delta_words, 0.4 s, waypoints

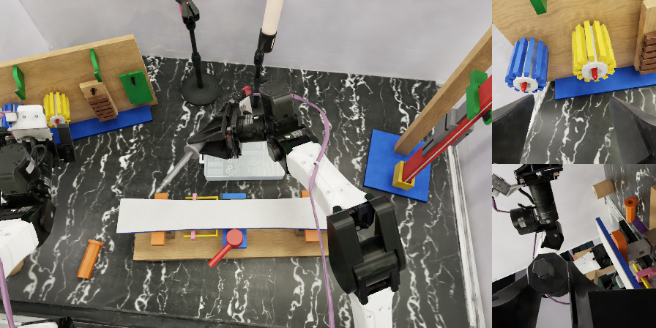R -93 690 361, -98 19 4, 17 92 -35, 22. L -435 724 395, -27 21 94, 95 24 22, 77. Camera 893, 1 91 41, 100 -1 0

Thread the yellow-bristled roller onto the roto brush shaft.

R near 1 tipaway 0 close 22 L right 25 down 3 away 3 tipnear 7 ccw 4 tipright 1 open 1
